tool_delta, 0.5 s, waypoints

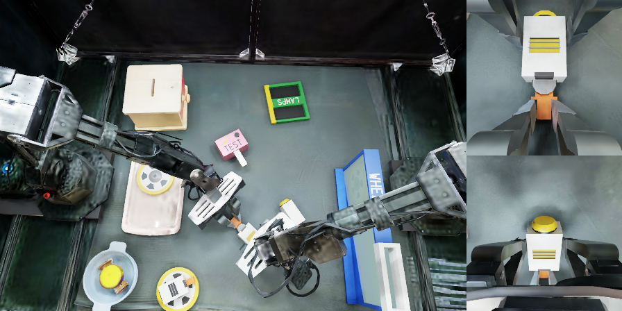R 49 759 68, -14 98 12, -68 -1 -73, 40. L -3 768 117, 37 86 -34, -68 1 -73, 14. Camera 784, -1 93 36, 100 1 0

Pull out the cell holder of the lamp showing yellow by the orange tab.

R500500500500500500460 L483500489499499499486
